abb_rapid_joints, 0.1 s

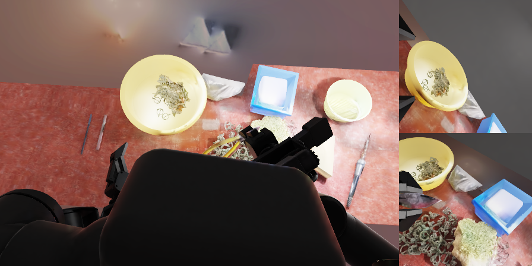R joints -1 -45 50 -140 -104 -21 -67, 310 -68 178, 50 33 -80, -55 -59 -59, 23. L joints 44 54 -35 -143 -2 27 56, 222 188 172, 94 2 -34, -18 -81 -56, 75. Camera 69 9 900, 30 6 -95, 18 -98 0
T_ROB_R: MoveAbsJ [-1.3,-44.8,49.8,-140.2,-104.3,-21.2,-67.1], vmax, fine, tool0;
T_ROB_R: g_MoveTo 22.9;
T_ROB_L: MoveAbsJ [44.5,54.4,-35.3,-143.1,-2.4,26.8,55.8], vmax, fine, tool0;
T_ROB_L: g_MoveTo 75.1;

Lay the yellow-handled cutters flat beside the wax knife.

T_ROB_R: MoveAbsJ [-8.3,-38.3,55.2,-133.2,-100.6,-12.4,-60.8], vmax, fine, tool0;
T_ROB_R: g_MoveTo 0.0;
T_ROB_L: MoveAbsJ [35.8,47.2,-48.3,-137.2,-17.9,31.3,54.4], vmax, fine, tool0;
T_ROB_L: g_MoveTo 76.0;
